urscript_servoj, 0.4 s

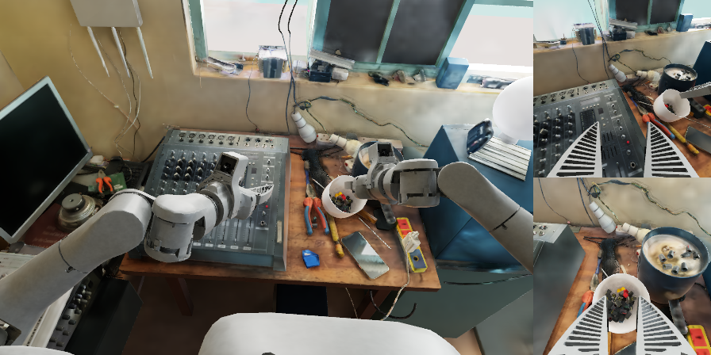R joints -15 -57 -41 -113 106 -46 -56, 620 -209 179, 62 7 -78, 11 -99 -1, 45. L joints 38 51 21 -145 -95 51 59, 519 71 280, 76 -31 -57, -38 -92 -1, 69. Camera 1 36 888, 66 1 -75, 5 -100 3
servoj([-0.2548, -0.9918, -0.7214, -1.9680, 1.8492, -0.8095, -0.9808]) # right
rq_move(160) # right
servoj([0.6695, 0.8901, 0.3643, -2.5304, -1.6574, 0.8984, 1.0346]) # left
rq_move(108) # left

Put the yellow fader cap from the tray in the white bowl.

servoj([-0.3846, -1.2189, -0.5583, -2.2829, 2.0195, -0.6939, -1.0778]) # right
rq_move(85) # right
rq_move(106) # left
